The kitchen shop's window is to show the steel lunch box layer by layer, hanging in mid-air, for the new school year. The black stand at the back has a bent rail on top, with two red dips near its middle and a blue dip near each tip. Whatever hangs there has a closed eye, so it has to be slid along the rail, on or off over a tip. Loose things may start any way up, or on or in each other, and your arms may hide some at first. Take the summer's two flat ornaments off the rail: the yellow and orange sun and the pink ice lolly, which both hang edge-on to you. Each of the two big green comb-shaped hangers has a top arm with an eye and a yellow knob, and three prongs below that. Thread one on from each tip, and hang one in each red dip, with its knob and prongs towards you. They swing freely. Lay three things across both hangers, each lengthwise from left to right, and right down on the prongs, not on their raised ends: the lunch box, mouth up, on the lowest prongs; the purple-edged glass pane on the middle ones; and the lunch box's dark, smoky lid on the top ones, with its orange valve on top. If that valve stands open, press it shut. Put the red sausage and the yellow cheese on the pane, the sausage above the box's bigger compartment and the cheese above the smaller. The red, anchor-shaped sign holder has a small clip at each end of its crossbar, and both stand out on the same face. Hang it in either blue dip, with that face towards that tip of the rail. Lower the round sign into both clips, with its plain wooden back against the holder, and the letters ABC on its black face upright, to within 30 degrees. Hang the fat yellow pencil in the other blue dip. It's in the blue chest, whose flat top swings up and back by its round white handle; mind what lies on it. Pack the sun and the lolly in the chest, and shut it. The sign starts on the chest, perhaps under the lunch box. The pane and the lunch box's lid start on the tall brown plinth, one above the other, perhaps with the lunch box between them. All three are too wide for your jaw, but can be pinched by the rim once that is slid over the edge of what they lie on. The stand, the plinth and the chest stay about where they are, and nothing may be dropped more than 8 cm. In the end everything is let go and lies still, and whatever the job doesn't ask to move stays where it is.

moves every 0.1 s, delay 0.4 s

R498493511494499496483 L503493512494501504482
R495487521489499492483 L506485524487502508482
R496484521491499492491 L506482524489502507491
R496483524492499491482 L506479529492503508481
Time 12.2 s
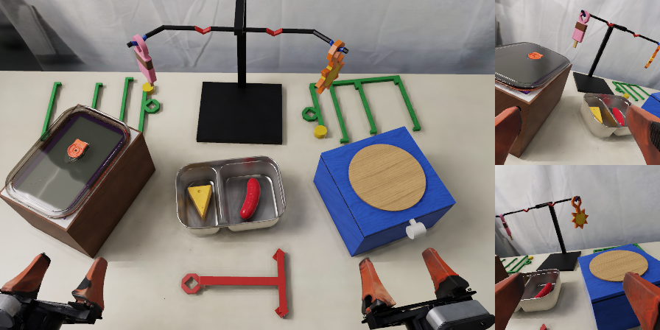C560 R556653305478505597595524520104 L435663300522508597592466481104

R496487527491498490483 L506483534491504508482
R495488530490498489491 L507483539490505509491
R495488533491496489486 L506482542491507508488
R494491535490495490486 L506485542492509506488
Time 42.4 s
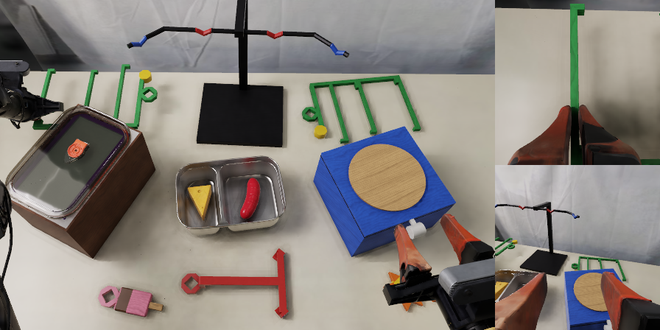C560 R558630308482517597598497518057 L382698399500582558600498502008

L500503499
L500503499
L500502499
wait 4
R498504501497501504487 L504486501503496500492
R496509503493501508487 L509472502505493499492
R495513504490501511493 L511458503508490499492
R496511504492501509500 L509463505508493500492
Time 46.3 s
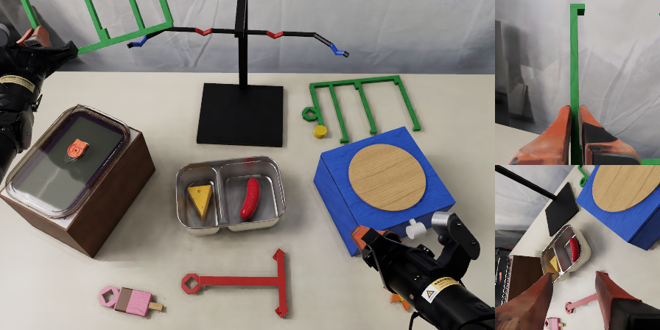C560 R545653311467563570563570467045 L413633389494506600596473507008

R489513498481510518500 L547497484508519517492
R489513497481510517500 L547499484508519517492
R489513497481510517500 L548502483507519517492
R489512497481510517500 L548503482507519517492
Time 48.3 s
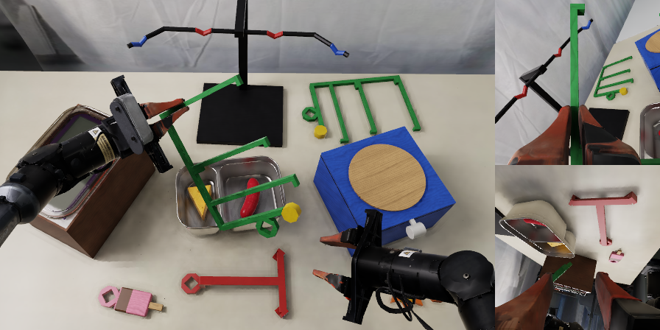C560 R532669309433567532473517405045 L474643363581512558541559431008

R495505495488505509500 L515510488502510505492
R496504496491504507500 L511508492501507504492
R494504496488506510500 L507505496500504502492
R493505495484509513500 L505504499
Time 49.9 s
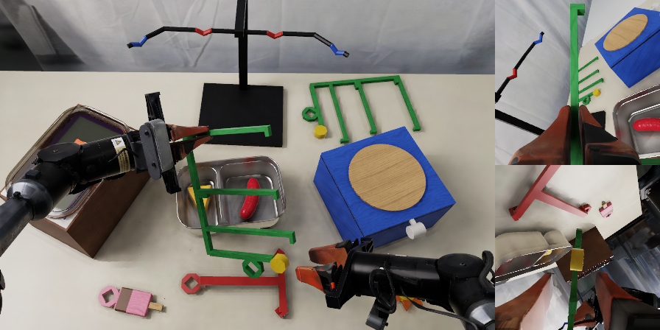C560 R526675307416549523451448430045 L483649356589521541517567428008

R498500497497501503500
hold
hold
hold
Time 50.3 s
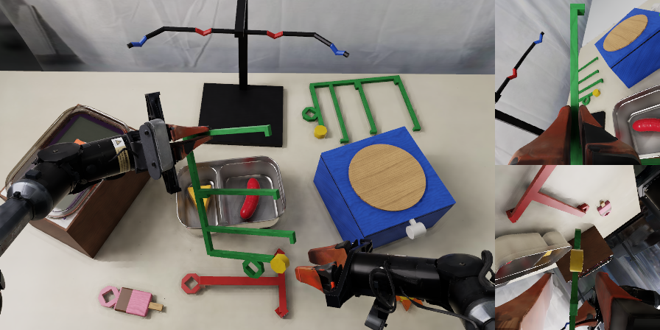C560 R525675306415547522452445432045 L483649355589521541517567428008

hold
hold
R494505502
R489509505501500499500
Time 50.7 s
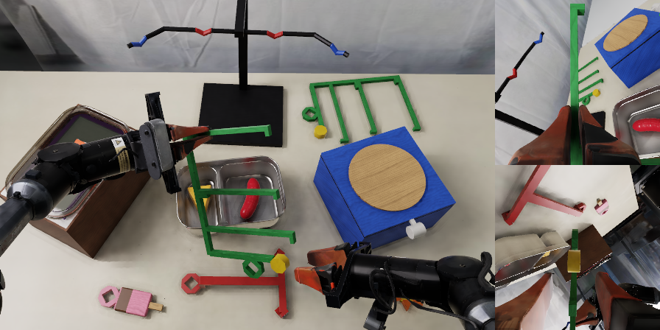C560 R525675306414546522452443433045 L483649355589521541517567428008

R485511507
R485512508
R486509510503500499500
R488507511503500499500
R491504509503500499500
R492503509503500498500
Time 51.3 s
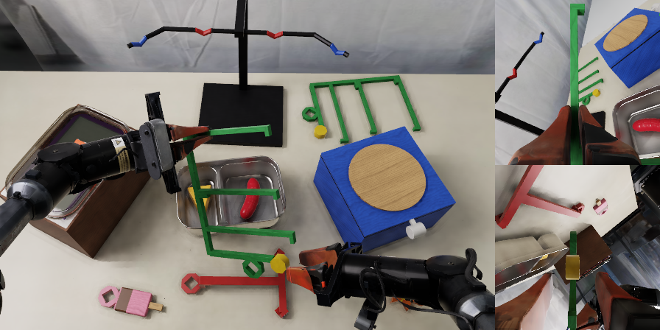C560 R521677307414546522453442434045 L483649355589521541517567428008

R492503508503500498500
R492503508503500498500
R493503507503500498500
R496501506504500498500
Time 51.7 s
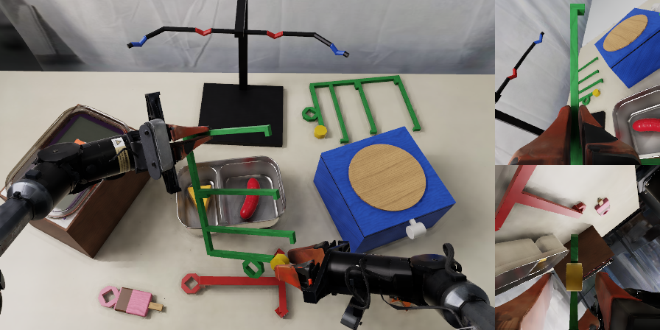C560 R517679308413545521453442434045 L483649355589521541517567428008

R498500506504500499500
R500500502502500499461
R501501499500500500461
R501501498500500499476
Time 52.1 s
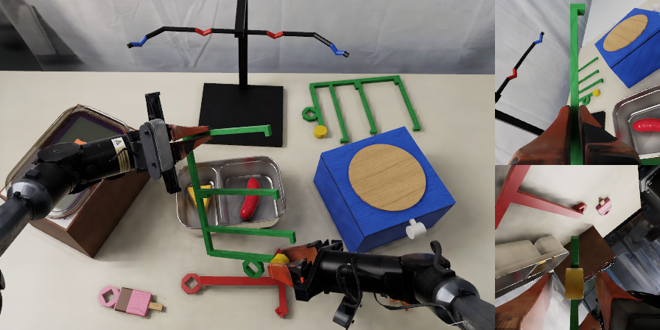C560 R515681309414546522453442434045 L483649355589521541517567428008

R500501498500500499491
R500501499500500499491
R500501499500500499491
hold
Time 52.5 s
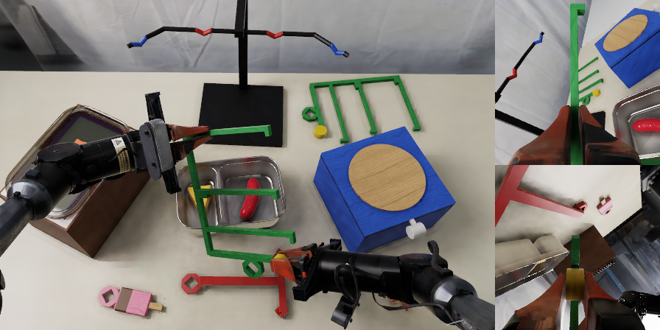C560 R514681309414545522453442433016 L483649355589521541517567428008

hold
L500500500500500500518
L500500500500500500518
L489498493500500500514
R500497500 L478496487
R499496500 L473495484
R499496500 L473496484
R502486510508499500490 L477497486
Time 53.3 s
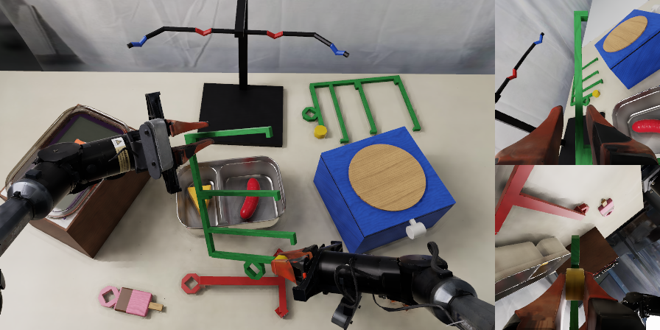C560 R515682309415547522451442435016 L483648355589521540517566427024

R506476521515500498490 L479498487
R507475523515501498490 L484499490
R509472526517502496490 L485499490498494498516
R511470529519503495490 L486499489496489495516
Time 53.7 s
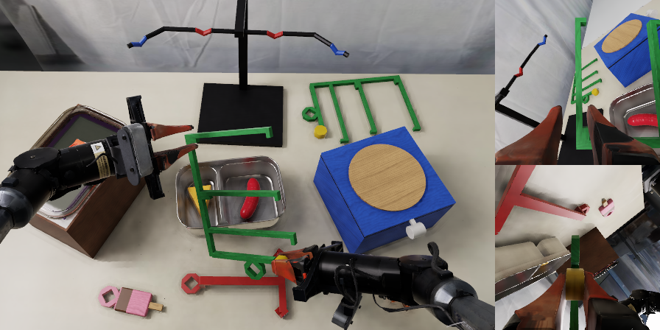C560 R515681309415547523451443434016 L476646351589520540518566427025

R510475524516503495490 L488499491496489496508
R511473526517503494490 L485497493497485494517
R512471527519502492490 L483496492497482493516
R510477523516502493490 L485498494497485495508
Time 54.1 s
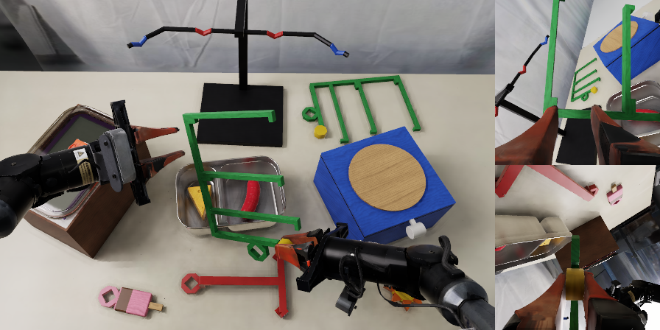C560 R516673316416544530450454426016 L472645348589519541520565427036

R509475523517502492490 L484498492498485494500
R509473526518502490490 L483497488498483493500
R509468530521502487490 L480497482498481491500
R507467532523502486490 L479496480498480490500
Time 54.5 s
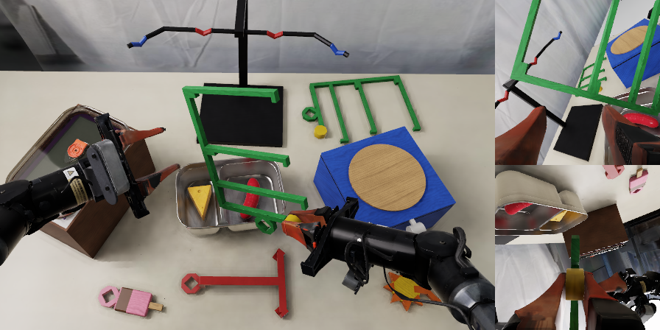C560 R519665323419543539447472420016 L468643343584515553535560428055

R504470532523501485490 L477497477498480489500
R501471531522501484490 L475498476498480489500
R497474532521500484490 L473499475497481489500
R495477534520500484490 L472500475497481489500
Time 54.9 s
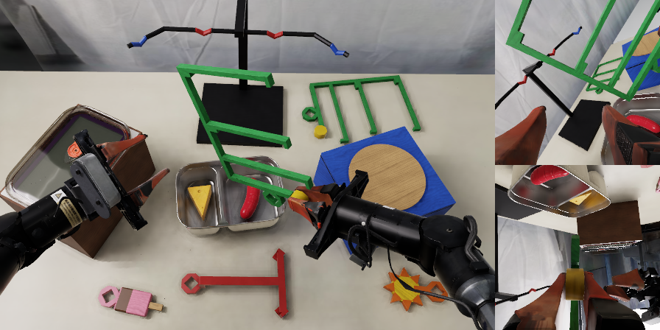C560 R522656331424543548444493417016 L463642338574508567553554435055

R491481536520500483490 L470501474496482488500
R488482537520500483490 L468503474494482488500
R484482536520500483490 L467503476492483488500
R483482537521501483490 L467503477490484488500
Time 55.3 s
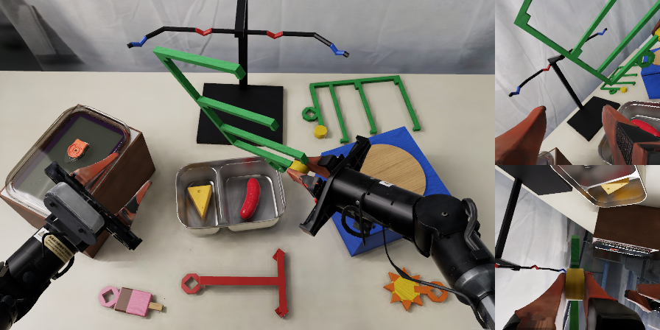C560 R521646340430542557447522418016 L456639329559500580572545447055

R481481536521501483490 L466502478488485488500
R479479536522501484490 L465500479486485488500
R479476535522502485490 L466497479485486489500
R480474534523502485490 L467495478484487489500
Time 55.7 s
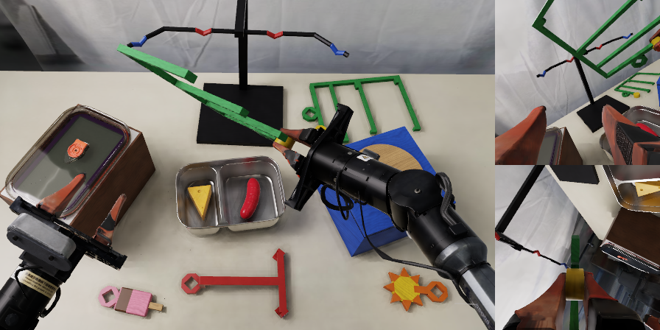C560 R515640350434541563456547424016 L447637319543495590587531461055

R482469532523504486490 L475496478486490491500
R485466531524505486490 L482498478487493492500
R488462529524506487490 L490501485491496495500
R491459528525506488490 L495503492495498499500
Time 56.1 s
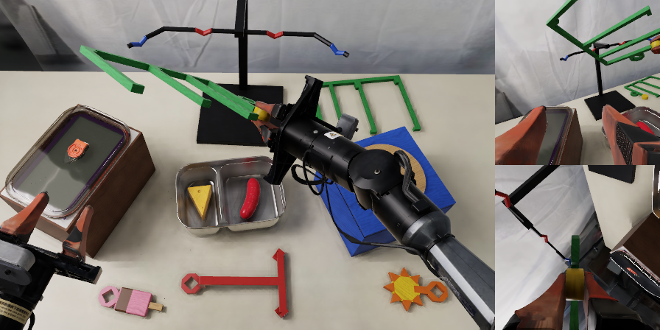C560 R505633359439536571467569436016 L438635311527501596595513473055

R496455526525507488490 L498504497
R499453524525508489490 L498503498499499503500
R502466517518506492490 L498502498500499503500
R505465516518507492490 L498501499
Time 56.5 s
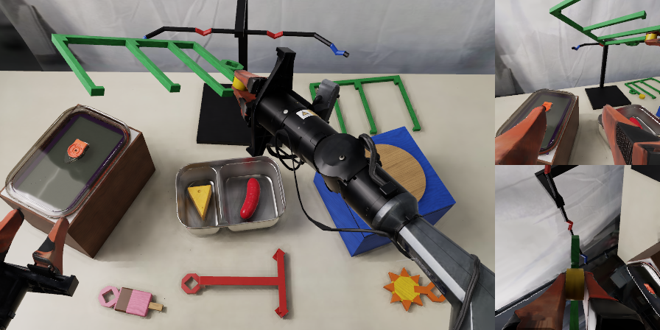C560 R498623367445526579477586455016 L433633305522510597598499478055

R506460516519508491490 L498501499
R506467513516507493490
R509464512517508492490
R510462512518509491490
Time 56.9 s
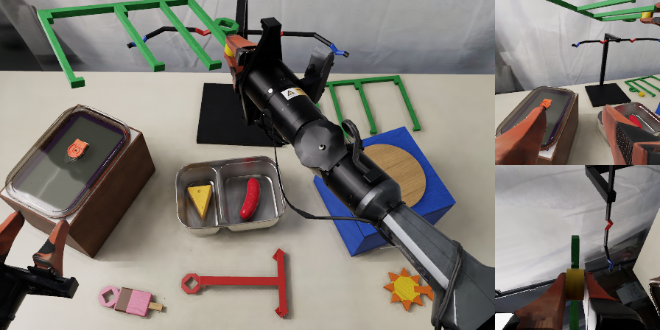C560 R496611372450513585485596476016 L433634304521512597598499479055

R511457513521510488490
R512456512523510486490
R511460511522510485490
R510464510521511483490
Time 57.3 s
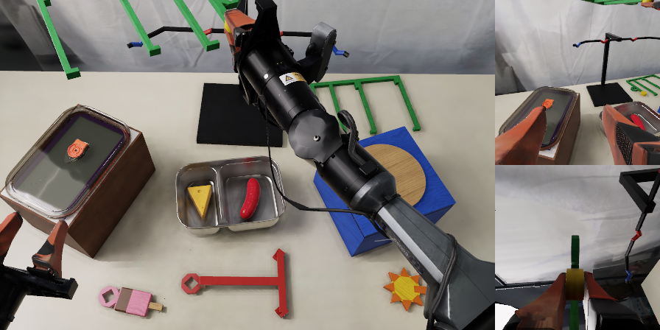C560 R497601375454503589492599492016 L433634304521512597598501479055

R508471510520511482490
R506476510519510481490
R501483510518509480490
R497488510517508479490
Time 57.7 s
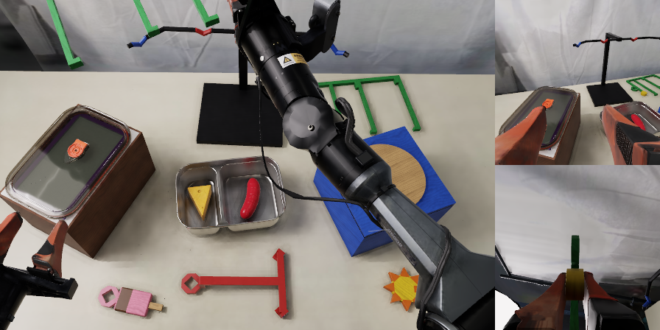C560 R497590378459491591507599513016 L432634304521512597598501479055

R493494510516508479490
R490499509516507479490
R485505508515506478490
R481509507514505477490
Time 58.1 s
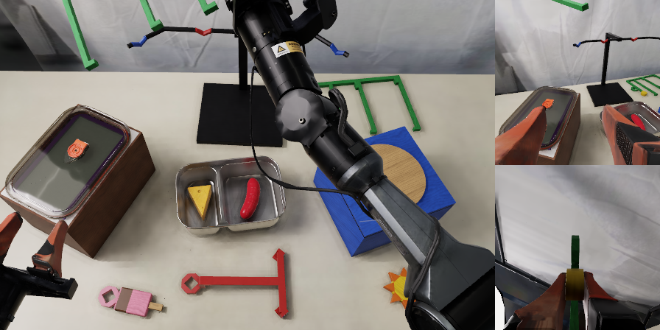C560 R496585380462483591528591529016 L432634304521512597598500479055

R477514506513503477490
R474517505513502477490
R484509503510502485490
R484510502510502486490
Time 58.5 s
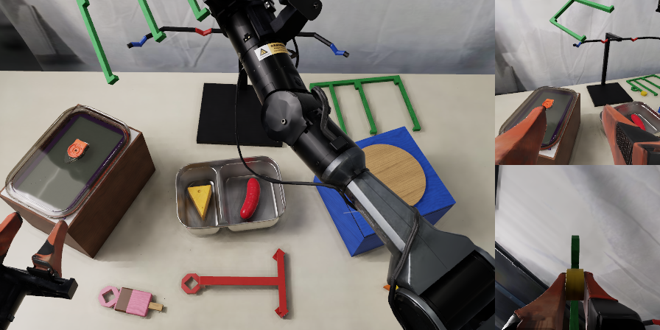C560 R490589382460481590550577539016 L432634304521512597598500479055

R482512502510501486490
R483511502510501487490
R480516502509500486490
R479518501509500485490
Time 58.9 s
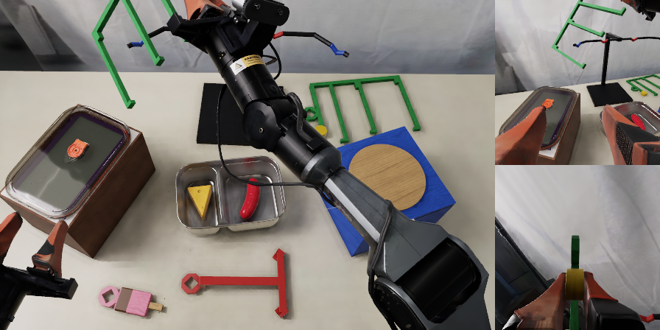C560 R481599383455485588566560545016 L432634304521512597598500479055

R480516500509500486490
R477523499508498485490
R473535498506497483490
R469544498504496482490
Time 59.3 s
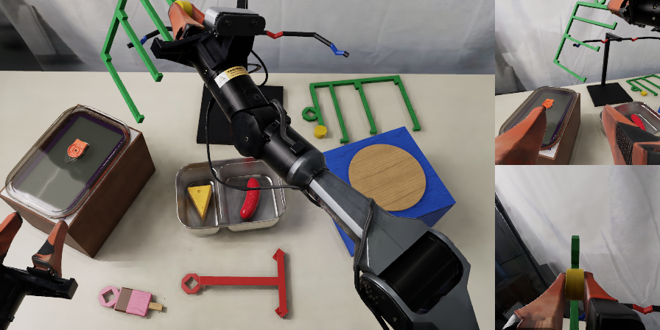C560 R474607383450488586574545549016 L432634304521512597598500479055

R472545498501497485490
R471552498498496485490
R470557498496495485490
R469562498494495485490
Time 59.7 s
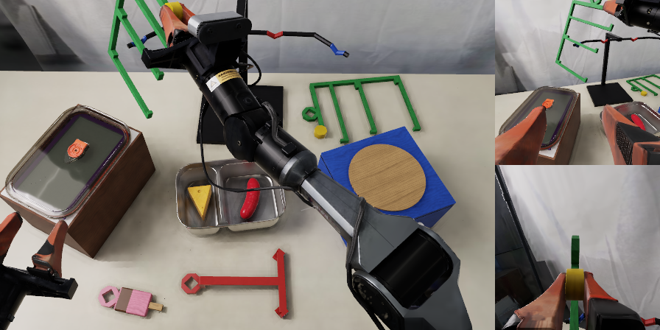C560 R471607382449484584578532553016 L432634304521512597598500479055

R469565498493495485490
R469568498491495486490
R471568499489495487490
R472568500488495488490
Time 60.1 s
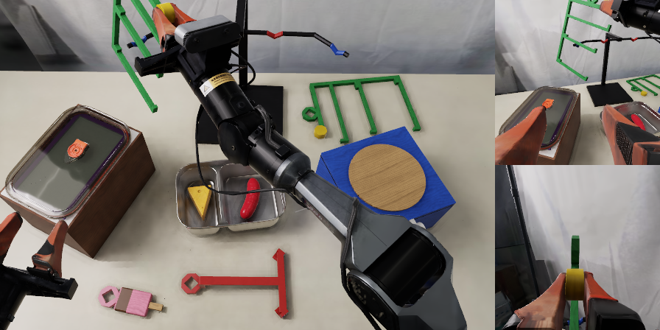C560 R468606381448480583580521556016 L432634304521512597598500479055

R473568500487495489490
R474568500487495489490
R474568500487495489490
R474568500487495489490
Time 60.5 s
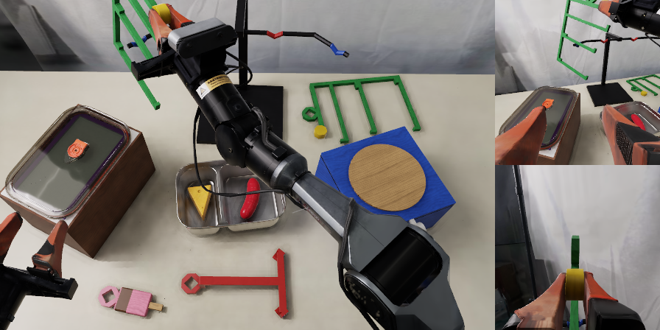C560 R467606380447478582581516556016 L432634304521512597598500479055

R474568500487495489490
R474568500487495490490
R474568500487495490490
R474568501486495490490
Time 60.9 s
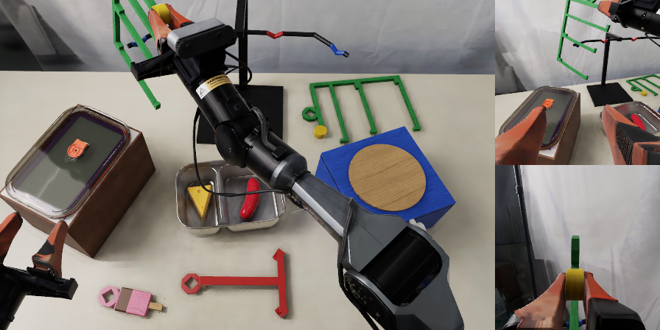C560 R467606380447478582581516556016 L432634304521512597598500479055

R474568501486495490490
R474568501486495490490
R474568501486495490490
R500500500500500500490
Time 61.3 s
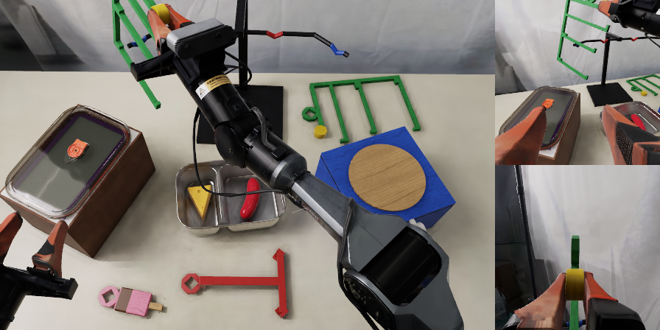C560 R467606380447478582581515557016 L432634304521512597598500479055

hold
R497507501
R496509501
R497501500
R497493500
R497488500
R498483499
R490484487502497499490
R481485476505495498490
R483486477506496499490
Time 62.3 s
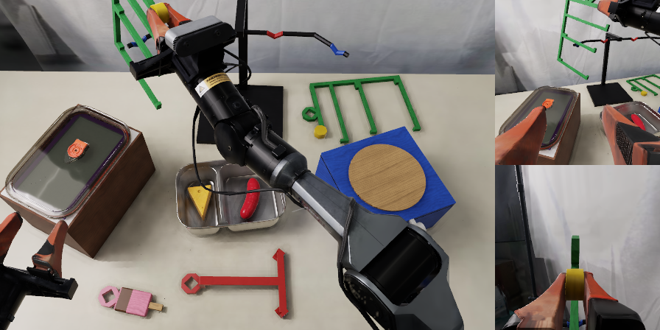C560 R466606380446480582581514557016 L432634304521512597598500479055

R477493472505495497490
R470500466505493496490
R474515477505495491490
R482524489506497488490
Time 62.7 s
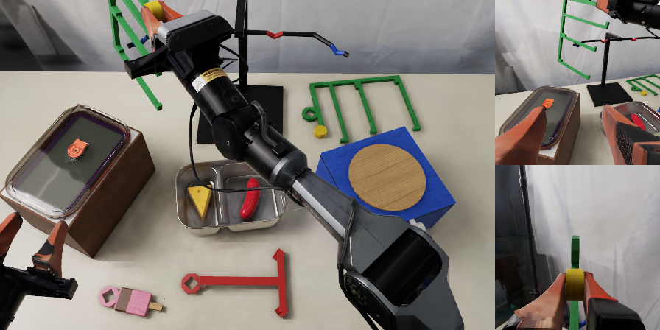C560 R464605379444482581581510558016 L432634304521512597598500479055

R494514499506500492490
R497520507505501492490
R497527510504501491490
R498521509504501493490
